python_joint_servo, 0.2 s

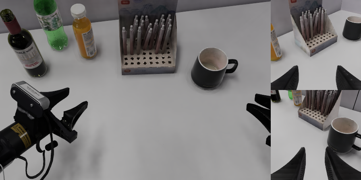R joints -41 70 -13 -96 -65 40, 244 -259 169, 74 57 -36, 61 -79 -1, 25. L joints -9 86 -22 50 -48 -23, 312 137 161, 66 -67 -34, -71 -70 -1, 49. Camera 13 38 697, 49 -7 -87, -13 -99 0
right.servo_j([-0.714, 1.223, -0.221, -1.673, -1.137, 0.703])
right.gripper.move(0.025)
left.servo_j([-0.158, 1.504, -0.389, 0.866, -0.836, -0.396])
left.gripper.move(0.049)

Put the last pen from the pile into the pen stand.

left.servo_j([-0.071, 1.422, -0.357, 1.053, -0.858, -0.511])
left.gripper.move(0.050)
